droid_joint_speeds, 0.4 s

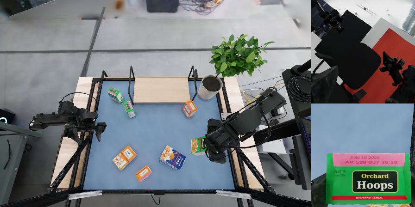R joints 32 83 87 -83 -3 -137, -153 -235 236, -14 13 -98, -97 17 16, 71. L joints 3 0 1 25 59 -65, -141 316 266, -83 -51 23, -26 72 65, 80. Camera -252 15 920, 41 0 -91, 0 -100 0

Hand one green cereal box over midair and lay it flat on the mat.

[-0.71, 0.19, 0.01, 0.82, 0.53, -0.66, 0.17, 0.00, 0.00, 0.00, 0.00, 0.00, 0.00, 0.00]
